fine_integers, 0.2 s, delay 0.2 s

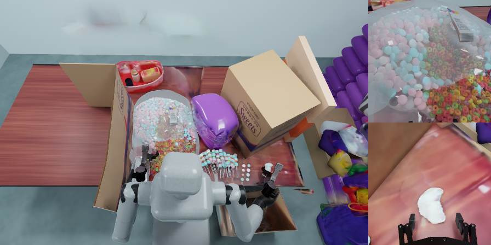R 249 -643 51, 65 -41 -64, -53 -85 0, 71. L 357 226 113, 80 -13 -58, -13 -99 4, 71. Camera -140 4 1467, 48 -1 -87, 1 -100 2
24912,-64270,5068,25498,-7327,11920,7060,35675,22598,11349,27109,-1495,13824,7060

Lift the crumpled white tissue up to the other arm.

26868,-64988,2240,25324,-7648,11838,7060,35675,22598,11349,27109,-1495,13824,7060
